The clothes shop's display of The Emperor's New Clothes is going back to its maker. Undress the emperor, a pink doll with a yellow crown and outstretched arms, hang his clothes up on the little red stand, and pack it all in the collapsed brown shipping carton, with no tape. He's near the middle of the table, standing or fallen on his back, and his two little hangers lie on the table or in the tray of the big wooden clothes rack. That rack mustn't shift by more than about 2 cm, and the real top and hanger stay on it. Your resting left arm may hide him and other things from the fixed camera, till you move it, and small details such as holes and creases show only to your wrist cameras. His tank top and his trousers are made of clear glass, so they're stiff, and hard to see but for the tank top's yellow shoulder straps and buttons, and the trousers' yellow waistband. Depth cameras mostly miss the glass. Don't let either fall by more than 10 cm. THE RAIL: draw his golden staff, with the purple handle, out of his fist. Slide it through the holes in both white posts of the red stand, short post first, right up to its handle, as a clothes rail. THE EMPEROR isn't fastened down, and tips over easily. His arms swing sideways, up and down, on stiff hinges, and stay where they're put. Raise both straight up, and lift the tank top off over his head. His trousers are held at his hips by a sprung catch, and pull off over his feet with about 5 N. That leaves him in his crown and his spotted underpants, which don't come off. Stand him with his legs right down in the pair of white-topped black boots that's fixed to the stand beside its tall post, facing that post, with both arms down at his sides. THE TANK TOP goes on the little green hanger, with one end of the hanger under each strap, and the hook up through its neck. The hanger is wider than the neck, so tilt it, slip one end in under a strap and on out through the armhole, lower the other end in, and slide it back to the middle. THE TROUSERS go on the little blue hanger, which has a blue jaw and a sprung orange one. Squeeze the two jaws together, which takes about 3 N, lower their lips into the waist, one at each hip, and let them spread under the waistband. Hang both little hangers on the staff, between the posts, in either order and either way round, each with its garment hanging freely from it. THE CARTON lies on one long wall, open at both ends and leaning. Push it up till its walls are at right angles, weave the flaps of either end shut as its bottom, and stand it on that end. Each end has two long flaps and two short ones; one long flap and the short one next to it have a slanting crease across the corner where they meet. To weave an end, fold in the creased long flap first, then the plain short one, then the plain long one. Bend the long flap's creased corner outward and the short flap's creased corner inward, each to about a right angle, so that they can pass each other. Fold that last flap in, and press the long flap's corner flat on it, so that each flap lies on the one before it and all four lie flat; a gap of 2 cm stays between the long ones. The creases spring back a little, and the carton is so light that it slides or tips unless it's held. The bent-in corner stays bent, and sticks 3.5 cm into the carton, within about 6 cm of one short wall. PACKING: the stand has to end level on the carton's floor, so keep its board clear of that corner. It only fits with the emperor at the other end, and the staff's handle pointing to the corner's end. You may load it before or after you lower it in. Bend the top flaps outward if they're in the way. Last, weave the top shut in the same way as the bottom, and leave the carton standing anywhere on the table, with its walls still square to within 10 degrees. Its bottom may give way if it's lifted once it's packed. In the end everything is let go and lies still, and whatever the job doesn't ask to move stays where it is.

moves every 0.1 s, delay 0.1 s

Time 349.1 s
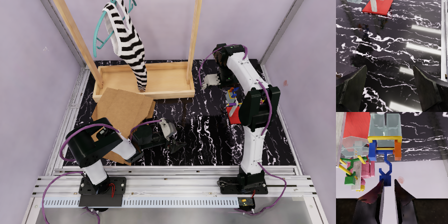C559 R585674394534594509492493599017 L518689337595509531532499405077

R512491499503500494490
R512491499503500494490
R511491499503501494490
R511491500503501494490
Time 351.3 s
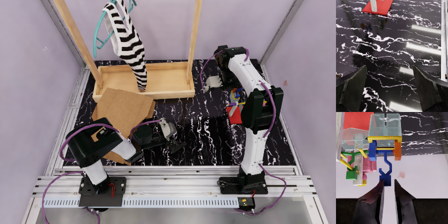C559 R588673391539592510492493599017 L518689337595509531532499405077

R501503487
R500503490
R499504493
R500507492
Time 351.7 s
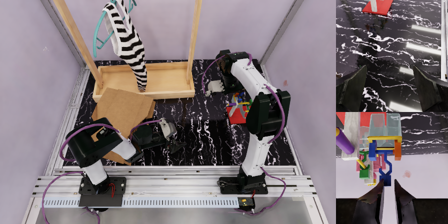C559 R589673386539591510492492599017 L518689337595509531532499405077

R499505492
R499504494
R498503494
R499503494
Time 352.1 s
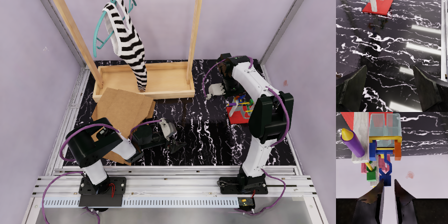C559 R590674382539591510492493599017 L518689337595509531532499405077

R498504494
R499504493
R498504495
R498503498
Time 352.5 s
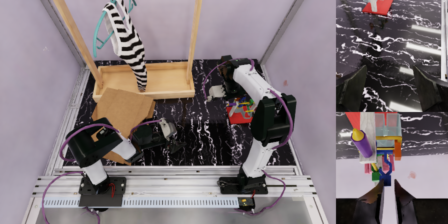C559 R590675380539591510492492599017 L518689337595509531532499405077

R498503501
R498503501
R498503501
R498503500
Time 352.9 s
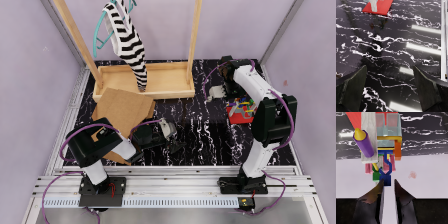C559 R590675380539591511492492599017 L518689337595509531532499405077

R498503500
R498503500
R498503500
R498503500
R498503500
R498503500
R498503500
R498503500
R498503500
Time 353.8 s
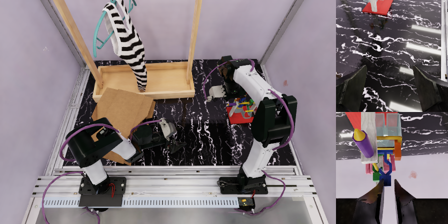C559 R590675380539591511493491599017 L518689337595509531532499405077

R499503500
R500502500
R501502500
R500502500
R500502500
R501502500
R500502500
R500502500
R500502500
R501502500
R501502500
R500502500
R500502500
R501503497
R501504495
R501504492
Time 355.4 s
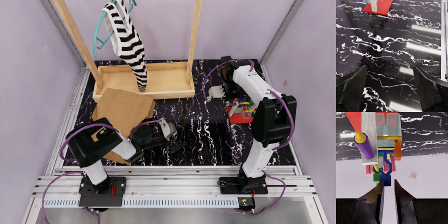C559 R590675379539591511493491599017 L518689337595509531532499405077

R501501491
R500498492
R500497489
R500500491
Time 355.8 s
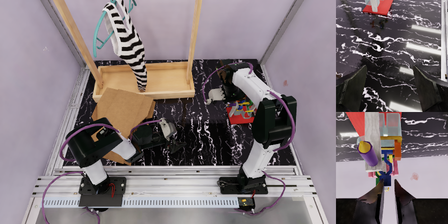C559 R590678377540591511492491599017 L518689337595509531532499405077

R500502493
R500504495
R500504497
R500502497
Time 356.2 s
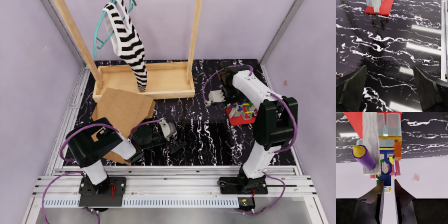C559 R590679376540591511492491599017 L518689337595509531532499405077

R500500497
R500499498
R500498498
R500498498
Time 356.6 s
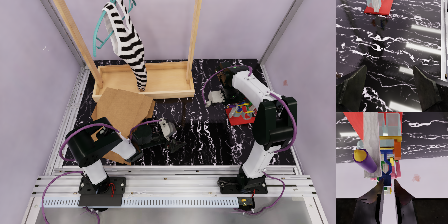C559 R590680376540591511492491599017 L518689337595509531532499405077

R500498498
R500498498
R500498498
R500498498
R500498498
R500498498
R500498499
R500498499
R500498499
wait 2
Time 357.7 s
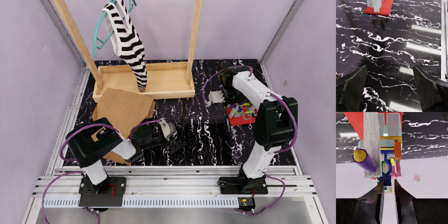C559 R590679376540591511492491599017 L518689337595509531532499405077

hold
hold
hold
hold
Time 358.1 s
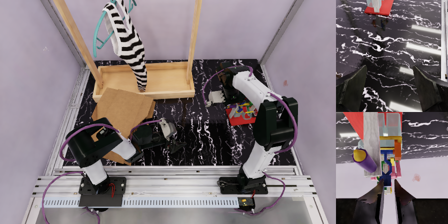C559 R590679376540591512492491599017 L518689337595509531532499405077

hold
hold
hold
hold
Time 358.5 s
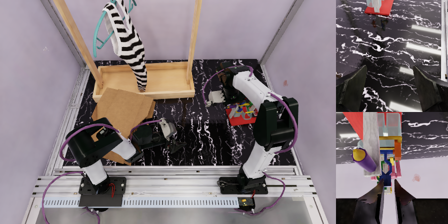C559 R590679376539591512492491599017 L518689337595509531532499405077

hold
hold
hold
hold
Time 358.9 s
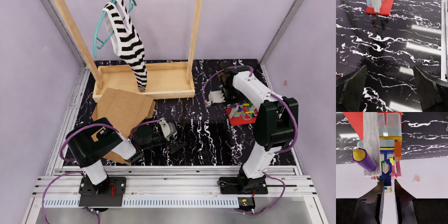C559 R590679376539591512492491599017 L518689337595509531532499405077

hold
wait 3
R499497502
R499495503
R498491503
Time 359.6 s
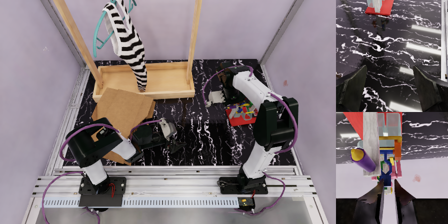C559 R590679375539591511492492599017 L518689337595509531532499405077

R498487503
R498487503
R497488503
R497492503
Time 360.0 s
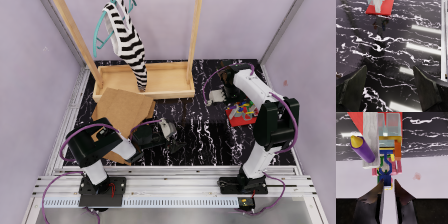C559 R590676375539591510492493599017 L518689337595509531532499405077

R497495504
R497497504
R497497505
R497497506
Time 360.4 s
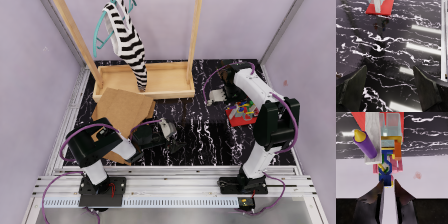C559 R590675374539591509492494600017 L518689337595509531532499405077

R497497506
R497497506
R497497506503501501490
R497497506503501500490
R497497506503500500490
R497497507503500501490
R497498507503500501490
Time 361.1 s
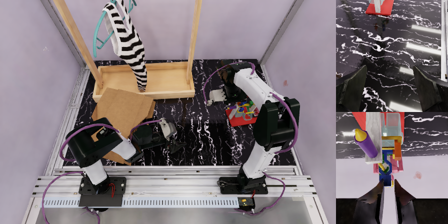C559 R590675374539591509492494600017 L518689337595509531532499405077

R497498507503500501490
R497498507503500500490
R497498506503500500490
R497498506503500500490
R497498507503500501490
R497498507503500501490
R497498507503500500490
R497498507503500500490
R497498507503500501490
R497498507503500501490
R497498507503500500490
R497498507503500500490
R497498507503500501490
R497497507503500501490
R497498507503500500490
R497498505503500500490
R497499504503500500490
R497499503503500500490
R497500502503500501490
R497500502
R497502502
R498503502
R497505502
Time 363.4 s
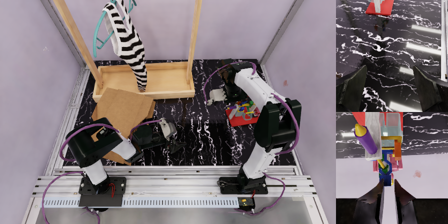C559 R590674374539591510492492599017 L518689337595509531532499405077

R497505502
R497505502
R497505502
R497505502
R497504502
R498502503
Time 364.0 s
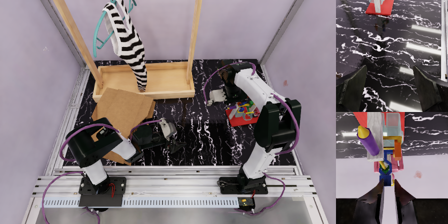C559 R590675373539592509492493599017 L518689337595509531532499405077

R498501503
R499500503
R499500502
R500500502
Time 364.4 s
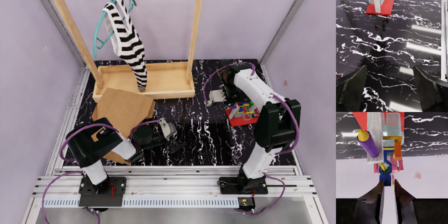C559 R590675374539592510492493599017 L518689337595509531532499405077

R499500502
R499500502
R499500502
R499500502
R499500502
R500500502
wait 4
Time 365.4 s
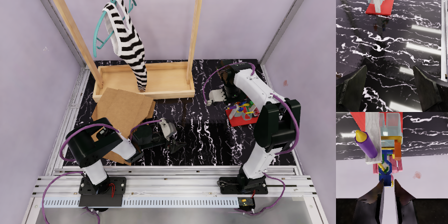C559 R590675374539592510492492599017 L518689337595509531532499405077

hold
R500500499
R500500497
R500501496
R500500495
R499500495
R499501496
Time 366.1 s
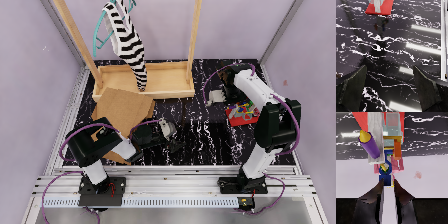C559 R590675373539592510493492599017 L518689337595509531532499405077

R499503496
R499504498
R499505498
R498506500
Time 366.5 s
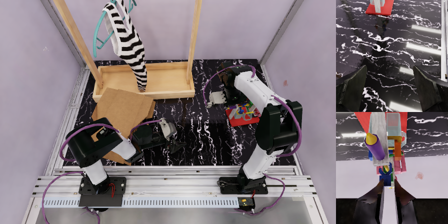C559 R590676372539592510493492599017 L518689337595509531532499405077

R498507501
R498506501
R499504501
R499503501
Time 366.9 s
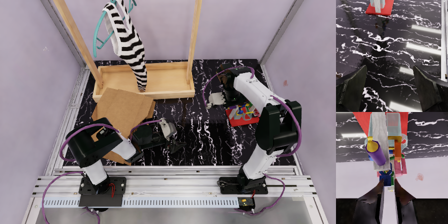C559 R590678372539592510493492599017 L518689337595509531532499405077

R499502501
hold
hold
hold
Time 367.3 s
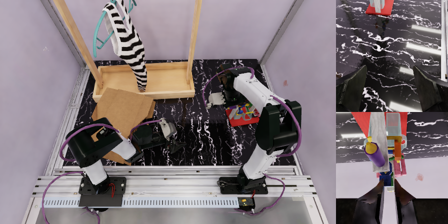C559 R589678372539592511493491599017 L518689337595509531532499405077

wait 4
R500502500 L495494502499498501500
R500503500 L490489504498496502500
R500503500500500499514 L479480509495492504500
R500502500500500499511 L470472513494488506500
R500501500500500499509 L467478513492487507500
R501500500500500499509 L463488512488486510500
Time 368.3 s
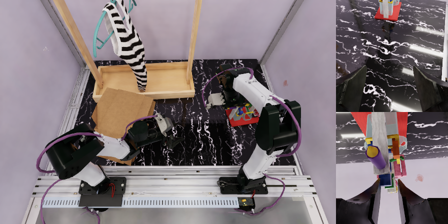C559 R589679372539592511492491599027 L513679340592508538538499408077

R502500500499501499509 L461499513484485513500
R502500500499501499508 L464502513483486513500
R500495500 L463494515485485512500
R498489500 L462493515485484511500
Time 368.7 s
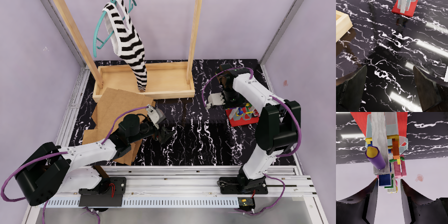C559 R589679372539592511493491599036 L502673345585519549551495414077

R498487500 L465497512486486510500
R496478500 L462497512485485510500
R495472498 L460497512485484510500
R495473497 L464496510487486509500
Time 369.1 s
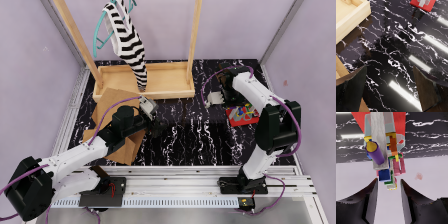C559 R588677372539592512493491599036 L493671349576529558562492422077

R486475491498503502500 L462494510487485508500
R478478485497506505500 L460495510487484509500
R478482484497507506500 L465496509488486508500
R471489481497510510500 L464496509489486507500
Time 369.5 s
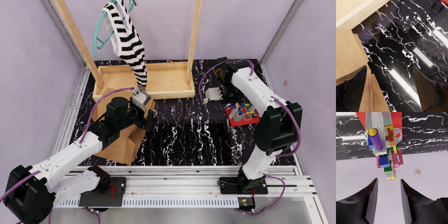C559 R583668371536592513495488599036 L480669355562543566576490436077

R467497476495513512500 L464499509489486507500
R467500477495513513500 L465500508489486507500
R462501477496514514500 L464501510489485508500
R460504476495516515500 L463503511488485508500
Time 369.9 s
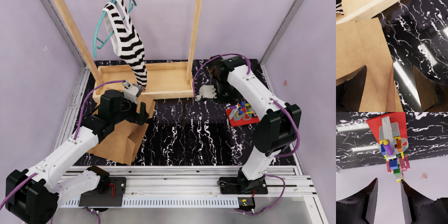C559 R573665366528596510504488599036 L469668358549552570585490448077

R463504478495515514500 L465505510489486507500
R460503478496515515500 L463507511489485508500
R458504477496516515500 L463508510489485508500
R461503479496515514500 L466506510490487507500
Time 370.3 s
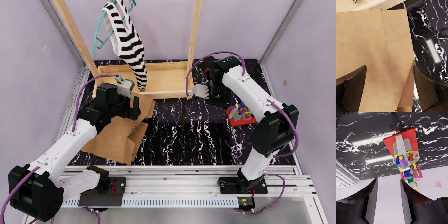C559 R562666360516598506518491598036 L459670362534562570592492462077

R459503478497515515500 L466508511491487507500
R458502479497516516500 L466510510491487507500
R460502481498515515500 L471509509492488507500
R458502480498515517500 L474509508493490506500
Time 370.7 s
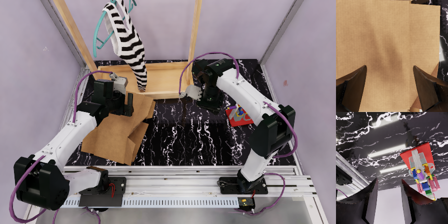C559 R551668354505600502531497595036 L448674366520571568597495476077

R456503479499516518500 L477508507494491505500
R459502481499515517500 L480506506496492504500
R456502482499515517496 L484503505497494504500
R453503483500516518500 L489500504498495503500
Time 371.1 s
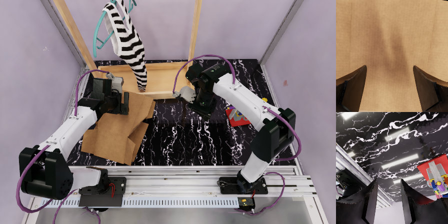C559 R540669348493600501542502591036 L442678368511576565599499485077

R457504484499515517500 L492498504499497502500
R454504484500515518500 L494497504499497501500
R452503485500516519500 L496496503
R454502487500515518500 L497495503
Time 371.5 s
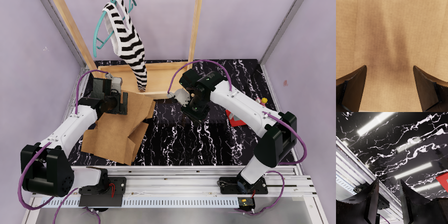C559 R529672342481598502553509584033 L440680368508577564599500487077

R452502487500515519500 L498494503
R450502488500516520500 L498494503
R453502489501515519500 L498494503
R450502489501515519500 L498494503
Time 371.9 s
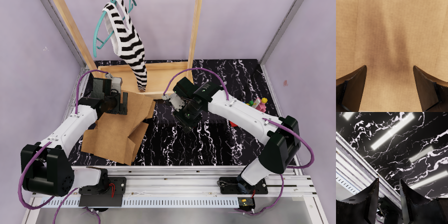C559 R518675335470595504562516577033 L440680368508577564599500487077

R448501490501515520500 L498494502
R451501492501514520500 L498495502
R450501491501515520500 L499498499
R448500492501516521500 L499500498
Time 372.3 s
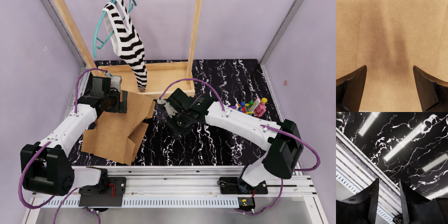C559 R507678329459591508568525569033 L439678369508576564599500488077

R449498493502515520500
R448498494503516520500
R447498495503517521500
R450497497503516520500
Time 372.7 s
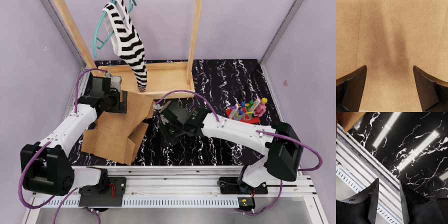C559 R495682323449585512572535560033 L439679369507576564599501488077

R449498497503516521500
R447498498503517521500
R450501498503516520500
R451505497502516519500
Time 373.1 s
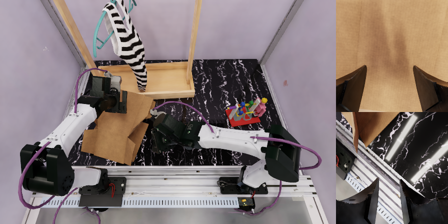C559 R483684318439577520573545551033 L439678369507577564599501488077

R456506500502515517500
R460505502502514516500
R466501504502512514500
R470500505502511512500
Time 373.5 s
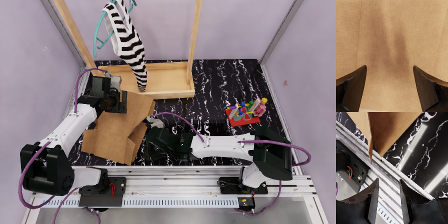C559 R474687313434570526573553543033 L439678369507577564599500488077

R474499506503509511500
R478501505503508509500
R481502505502506508500
R483502505502506507500
